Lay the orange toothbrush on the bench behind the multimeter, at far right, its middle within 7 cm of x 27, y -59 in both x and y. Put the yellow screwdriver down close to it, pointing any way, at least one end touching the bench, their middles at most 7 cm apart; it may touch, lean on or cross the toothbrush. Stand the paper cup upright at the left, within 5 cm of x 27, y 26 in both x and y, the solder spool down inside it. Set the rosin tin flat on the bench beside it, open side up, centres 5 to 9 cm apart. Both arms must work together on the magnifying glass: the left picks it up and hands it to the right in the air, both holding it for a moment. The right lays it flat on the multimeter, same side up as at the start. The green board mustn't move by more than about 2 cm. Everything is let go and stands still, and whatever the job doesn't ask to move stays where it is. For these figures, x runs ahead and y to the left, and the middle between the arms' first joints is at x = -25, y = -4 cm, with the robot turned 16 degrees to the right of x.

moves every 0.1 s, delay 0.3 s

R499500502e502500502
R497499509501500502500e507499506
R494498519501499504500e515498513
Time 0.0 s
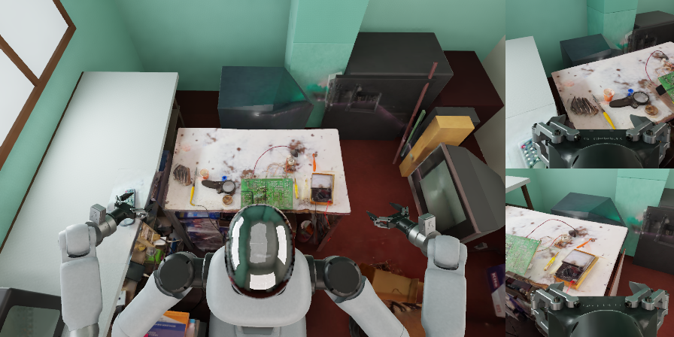C560 R613759356472560575594503534102e604719216 L385754369536558573589501455102e380724227

R491498528501499506500e522497521
R488498536501499508500e528496528
R485500542500499509500e531494536
R483503547499499509500e534492544
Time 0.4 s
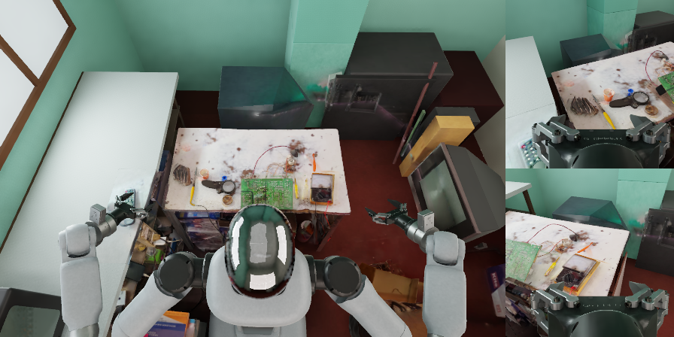C560 R611758361469558576594506534102e608718220 L385754369536558573589501455102e380724227

R479506551497499510500e535490551
R476510554495500510500e534488559
R474515555492501509500e531486565
R471522554490501508500e526483571
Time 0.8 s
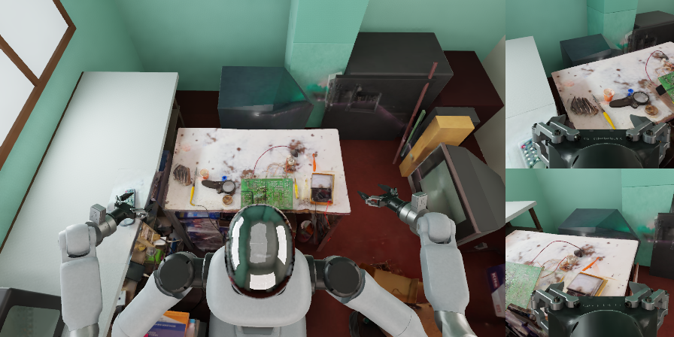C560 R604758382460552575592521534102e622715238 L385754369536558573589501455102e380724227

R468527553488502506500e521481576
R468533550486502503500e514479579
R467538545484502500500e506477582
R468543539483504498500e497476582
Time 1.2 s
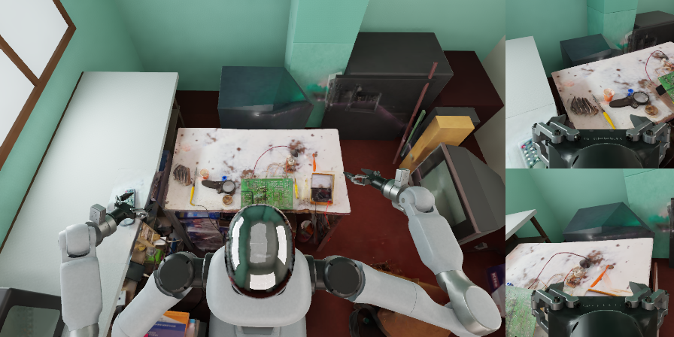C560 R595764402455555571589535529102e633709260 L385754369536558573589501455102e380724227

R471543533483504494500e489473580
R475541528483504491500e481473577
R478540523483504490500e474474574
R483538518485504488500e468475568
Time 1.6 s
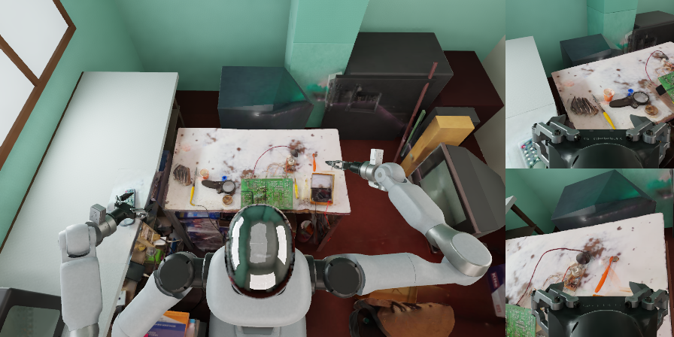C560 R582780420458569559590542515102e635700292 L385754369536558573589501455102e380724227

R488533514486504486500e464476561
R491527511488504485500e461478555
R494520509490503485500e459479548
R496515507491503486500e460482540
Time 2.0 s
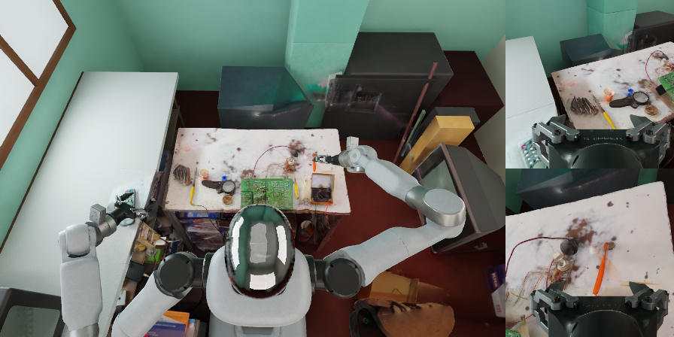C560 R574795428472586543595531499102e626690321 L385754369536558573589501455102e380724227

R498510507493503487500e463485533
R499506506495502489500e467487526
R500504504496502491500e472489519
R501501504498502493500e479492514
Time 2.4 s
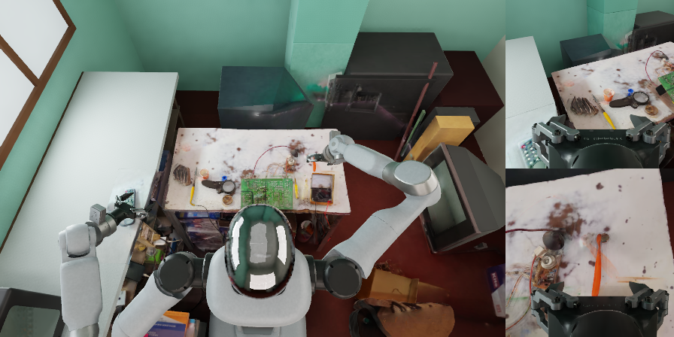C560 R571803431491595530599512490102e612682340 L385754369536558573589501455102e380724227

R501500503499501496500e488496508
R501500502e495498503
hold
hold
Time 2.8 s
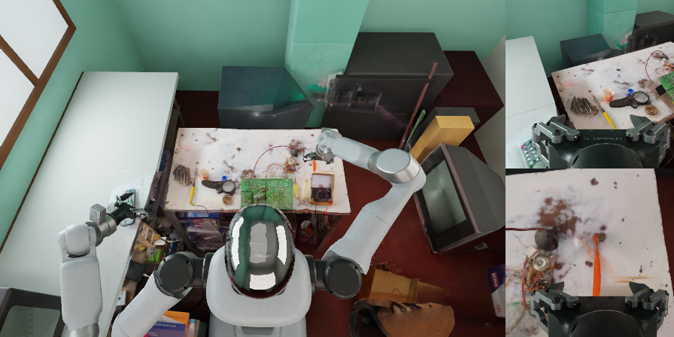C560 R570805432502597524599501487102e602679348 L385754369536558573589501455102e380724227

hold
hold
R501505500500500500460
R501509501500501500460
R501513501500501500460
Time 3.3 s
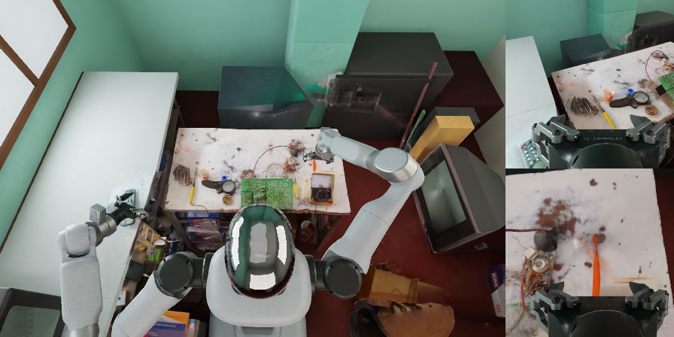C560 R571805433503597524599500487102e601679349 L385754369536558573589501455102e380724227

R500513501500500500460
R501513502500500500471
R501513503500500500483e503515503
R501513503500500499495e503517503
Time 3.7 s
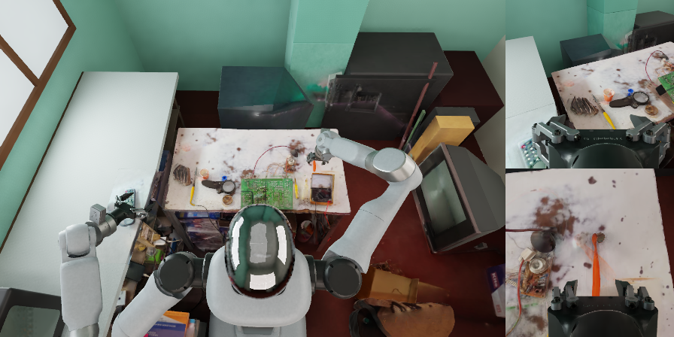C560 R571808433503597524599500486055e600680350 L385754369536558573589501455102e380724227

R499513502
R499510503500500500495
R499506503
R499502502500500501475
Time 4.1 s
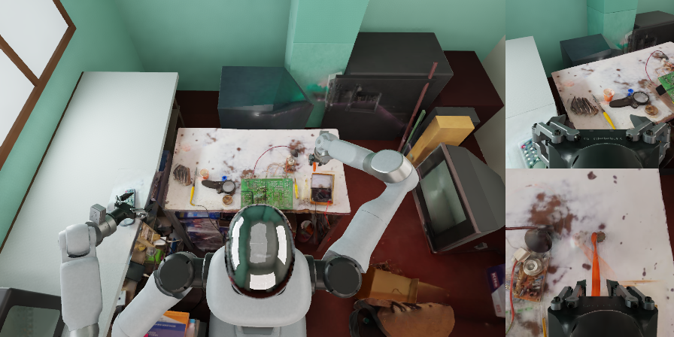C560 R571813434504597524599499486032e601685351 L385754369536558573589501455102e380724227

R499501501500500501478
R499500501500500500486
R499500500500500500495
R499500500500500500495
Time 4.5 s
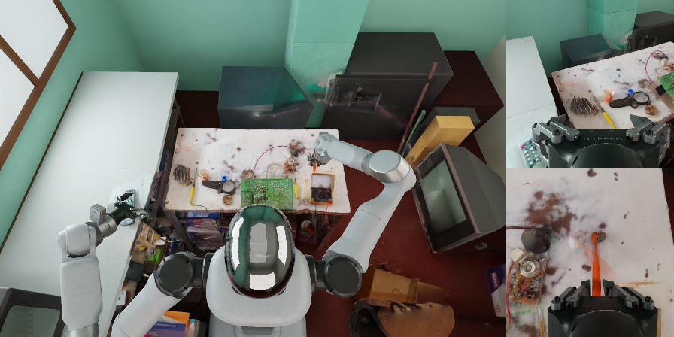C560 R571815435504597524599499486013e600687352 L385754369536558573589501455102e380724227

R499500500500500500495
R502488501501499500490
R505476502
R518467509504497500490
R529466513506495501490e521486479
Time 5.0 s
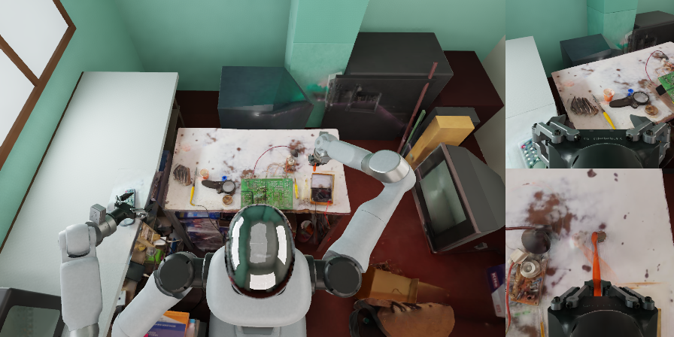C560 R571815435504597524599499486012e601686352 L385754369536558573589501455102e380724227

R523481507504498500490
R510494502
hold
hold
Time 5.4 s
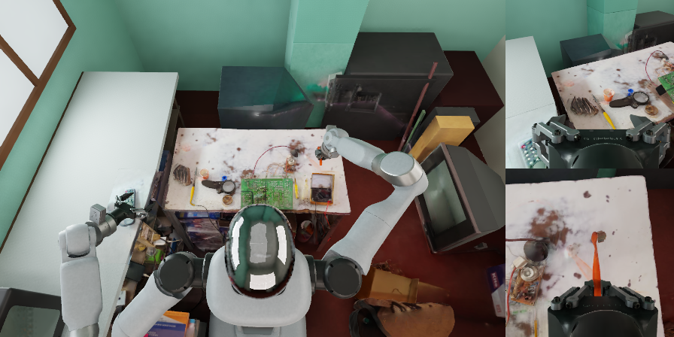C560 R579803438503596529600500491011e605682347 L385754369536558573589501455102e380724227

hold
R505504503502499500490e502502499
R518513513507498501490e506507497
R535524520512495501490e511514495
R546531518514492499490e514519493
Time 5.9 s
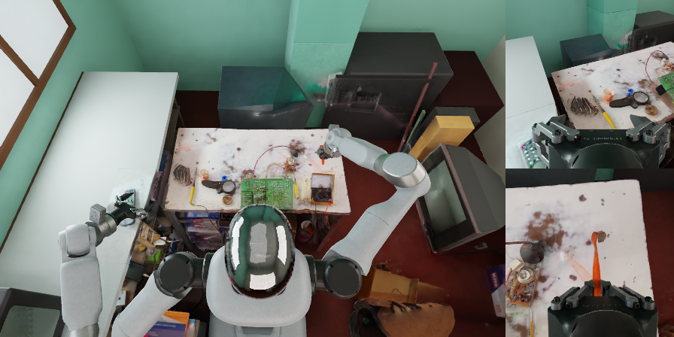C560 R580803439503595531600500492011e607682345 L385754369536558573589501455102e380724227

R542532508513488499490e514519492
R531529498509486500490e512516493
R522520493504491499490e508511495
R511509497502497499490e504505498
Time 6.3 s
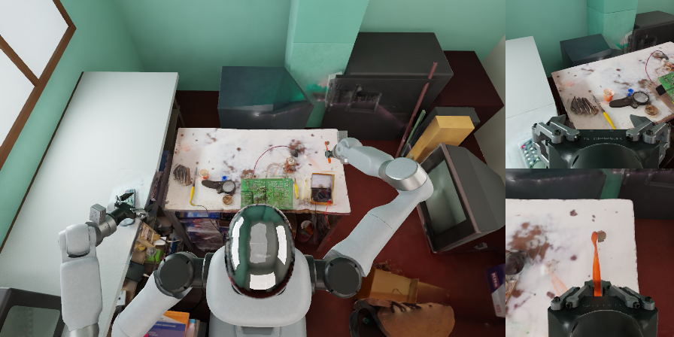C560 R592811446498588547600501503011e610686344 L385754369536558573589501455102e380724227

R502501500
hold
hold
hold
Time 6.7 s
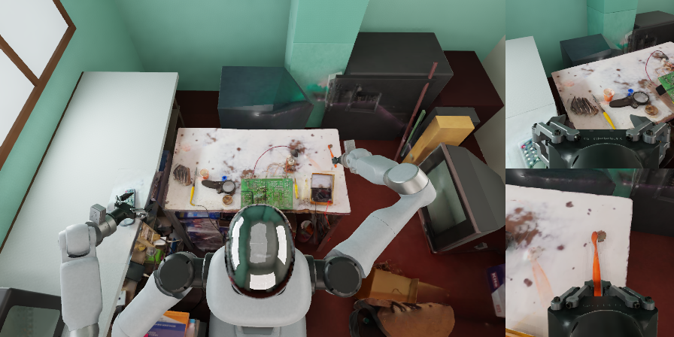C560 R598817445493585553599499514011e613690342 L385754369536558573589501455102e380724227

hold
R500503500
R500506500
R500508500
R500508501
R500504502500500500514
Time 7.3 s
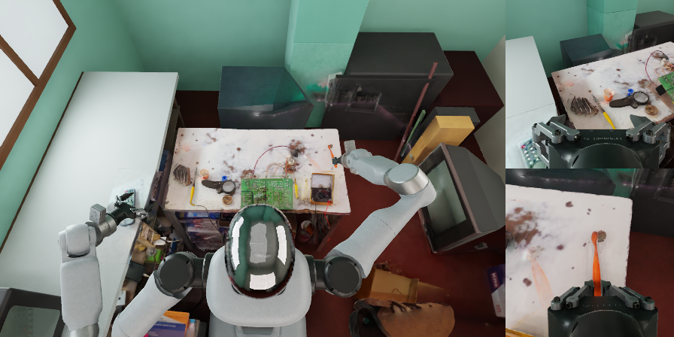C560 R598818445493585553599499514011e613690342 L385754369536558573589501455102e380724227

R499501501500500500512
R499499502500500500510
R499499502
R499499502
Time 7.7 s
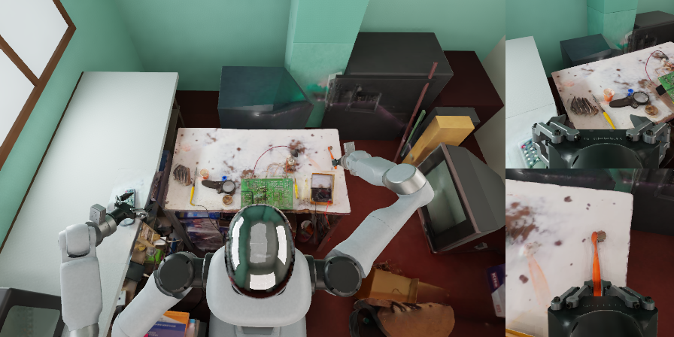C560 R599821444493585552599499514016e612692343 L385754369536558573589501455102e380724227

R498499501
hold
R499490494
R500479487
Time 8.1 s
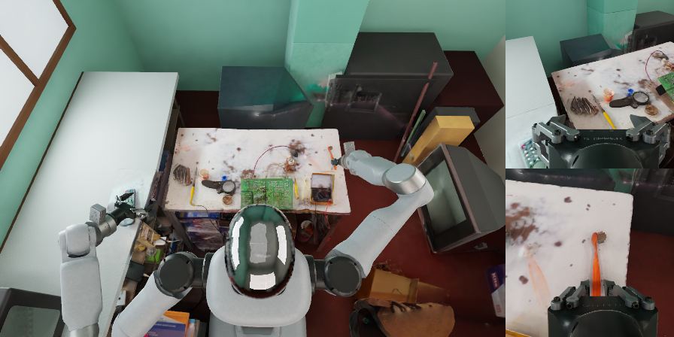C560 R599820445493585553599499514022e613691342 L385754369536558573589501455102e380724227

R492469479498500502500
R482466474496501503500
R474464473496501504500
R472464472496501504500
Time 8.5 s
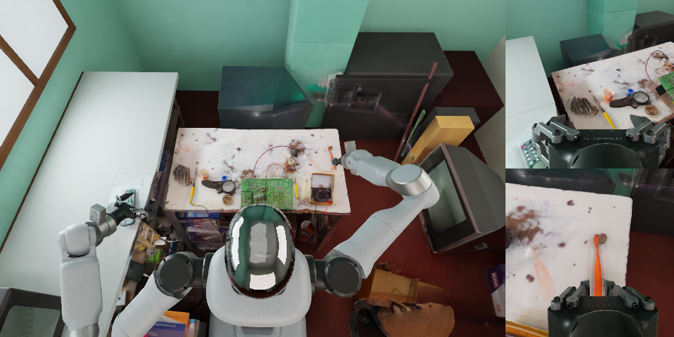C560 R598815441493585552599500514022e615688339 L385754369536558573589501455102e380724227

R472464471495501504500
R471463472495501503500
R472463473496501503505
R472464472496500504505e498471481
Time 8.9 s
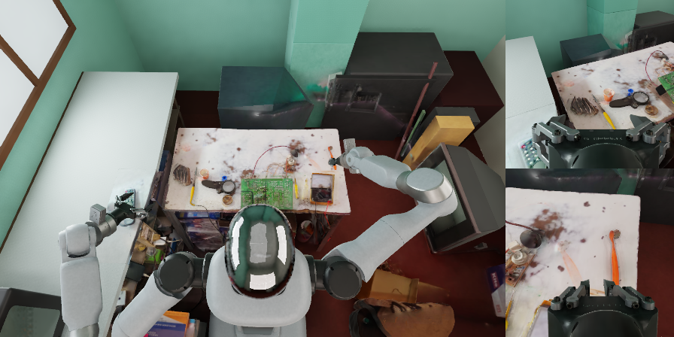C560 R587799430489588546599507511022e619677329 L385754369536558573589501455102e380724227

R483478483498500502500e496479490
R496492494
R501502497
hold
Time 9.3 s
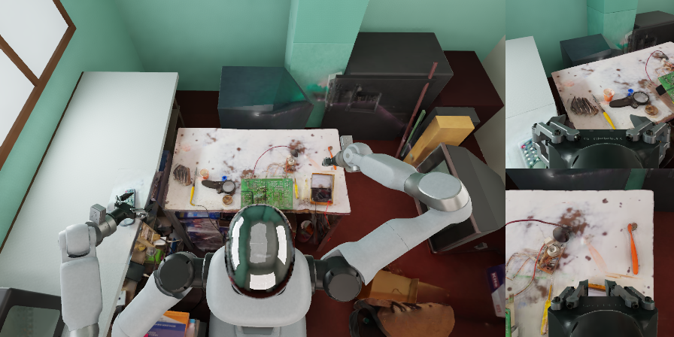C560 R576786421486590542599511510027e619669322 L385754369536558573589501455102e380724227

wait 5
R482516489497500503500e498504508
R444549459489502509500e491515525
R415575425482504513500e485525539
R428565425483503510500e486524533
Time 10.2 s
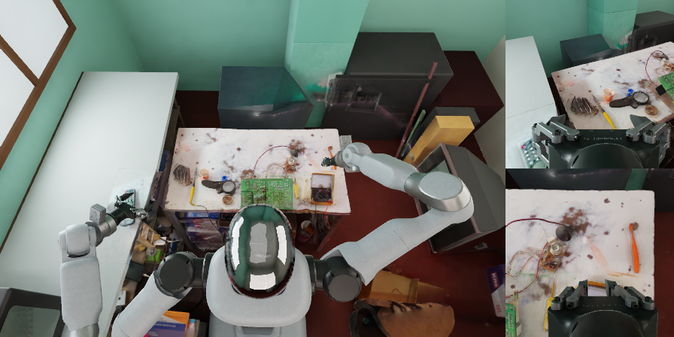C560 R576787420486590541599512509027e618669323 L385754369536558573589501455102e380724227

R465531458491500504500e493513516
R490506491
R498499502
hold
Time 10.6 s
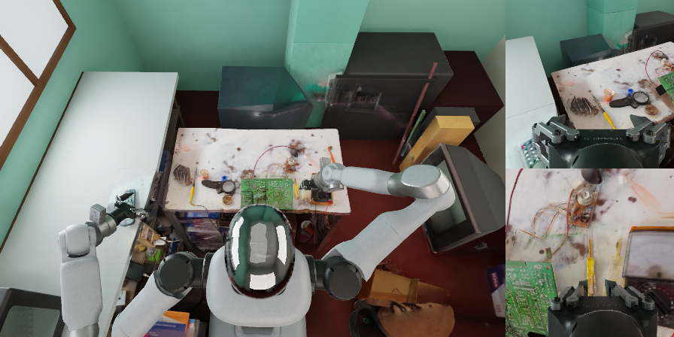C560 R549810397474593524596527499027e615675333 L385754369536558573589501455102e380724227

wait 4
R499504503500499500500
R497508505500498500500
R497511505
R497511504499499500500
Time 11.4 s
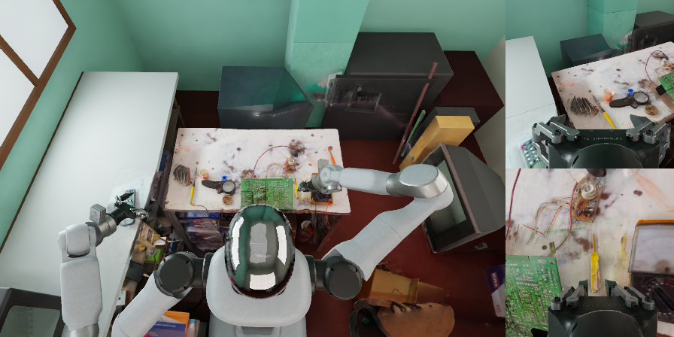C560 R549810398474593525596527500027e614676335 L385754369536558573589501455102e380724227

R497512504
R496511504
R496512503e500512505
R496511503e500513505
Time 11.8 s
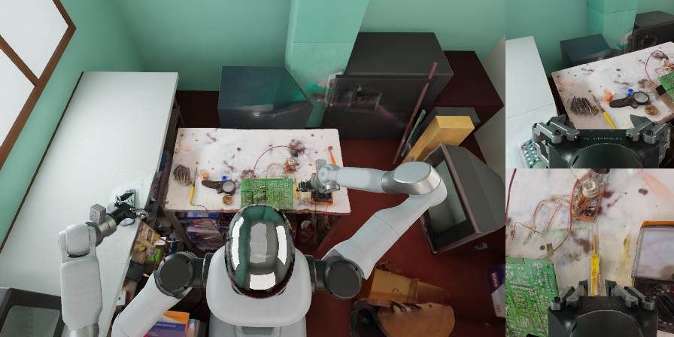C560 R548814399474594524596527502027e613679338 L385754369536558573589501455102e380724227

R498509502
R499506502
R499503502501500500480
R500501501501500500480
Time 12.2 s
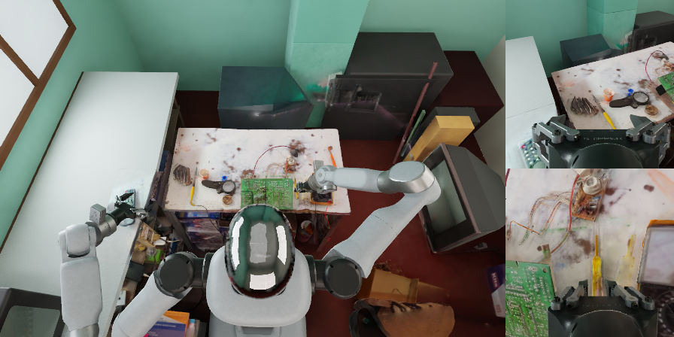C560 R546819400473594523596527502027e612682341 L385754369536558573589501455102e380724227

R500500500500500500486
R500500499500500501494
R500500499500500501494
R500500499500500500494
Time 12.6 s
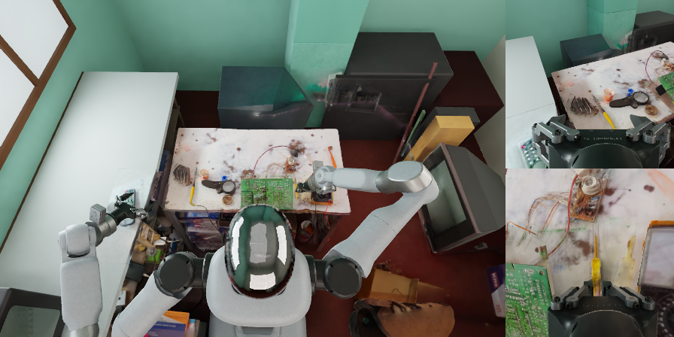C560 R546820401474593524596527502013e611683341 L385754369536558573589501455102e380724227

R502487501
R503474502
R511462513501499498490
R518459519501499497490
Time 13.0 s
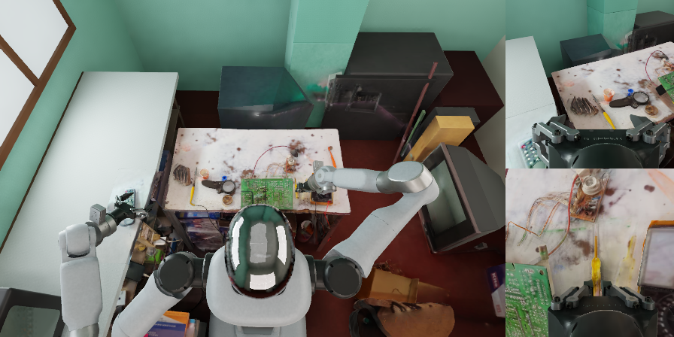C560 R546819401473593524596527502013e612682341 L385754369536558573589501455102e380724227

R523456526502499497490
R524457526503499496490
R524456526503500496490
R523456525502500497490
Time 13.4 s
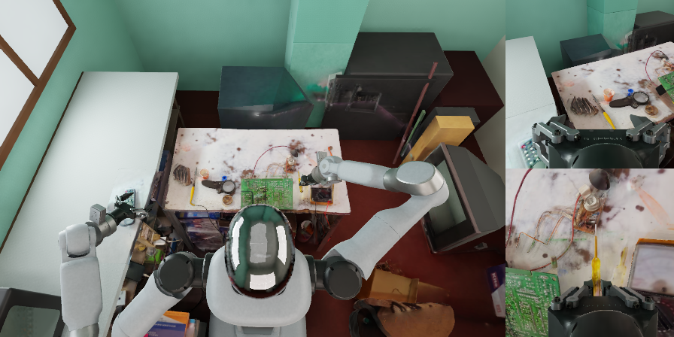C560 R552803406476594523597523505013e613674335 L385754369536558573589501455102e380724227

R524456526502499497490e491473491
R524456526502499497490e486470493
R516473517502500497490
R507490508
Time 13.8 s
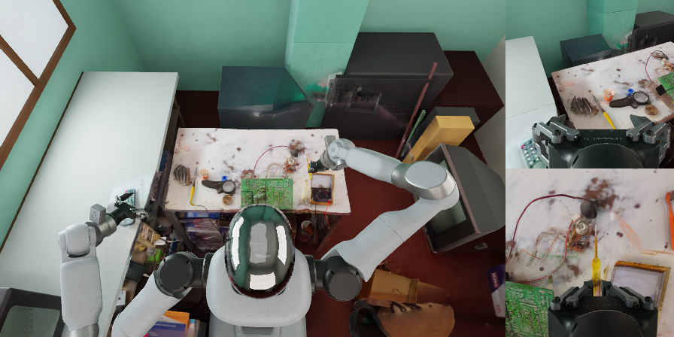C560 R560789413480595524598519507013e613667331 L385754369536558573589501455102e380724227

hold
hold
hold
R506507507e497503506
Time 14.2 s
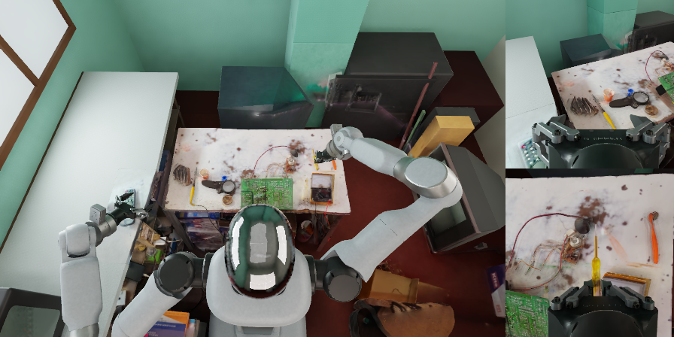C560 R565780419483595526598516507013e609661330 L385754369536558573589501455102e380724227

R521528524501501497490e490512521
R540554542502501493490e481526539
R549572547502499490490e475539548
R549576543502496489490e473547547
R538567532502494491490e476545538
